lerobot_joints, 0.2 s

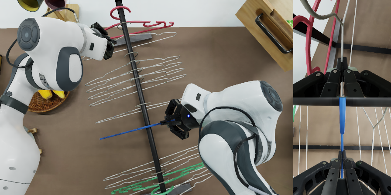R joints 42 2 -22 -115 41 116 -100, 485 -57 226, -12 57 -82, 97 23 1, 5. L joints -16 35 -3 -73 -18 132 66, 790 128 207, 36 -37 -86, -91 -35 -22, 3. Camera 467 2 874, 16 0 -99, -2 -100 0
{"right_j1.pos": 42.1, "right_j2.pos": 1.8, "right_j3.pos": -22.0, "right_j4.pos": -115.4, "right_j5.pos": 40.8, "right_j6.pos": 115.7, "right_j7.pos": -100.2, "right_grip.pos": 6, "left_j1.pos": -16.1, "left_j2.pos": 34.7, "left_j3.pos": -2.8, "left_j4.pos": -73.3, "left_j5.pos": -18.3, "left_j6.pos": 132.3, "left_j7.pos": 66.3, "left_grip.pos": 4}

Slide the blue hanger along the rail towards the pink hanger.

{"right_j1.pos": 41.1, "right_j2.pos": 5.4, "right_j3.pos": -22.4, "right_j4.pos": -111.2, "right_j5.pos": 43.0, "right_j6.pos": 112.6, "right_j7.pos": -101.9, "right_grip.pos": 0, "left_j1.pos": -16.1, "left_j2.pos": 34.7, "left_j3.pos": -2.8, "left_j4.pos": -73.3, "left_j5.pos": -18.4, "left_j6.pos": 132.3, "left_j7.pos": 66.3, "left_grip.pos": 0}
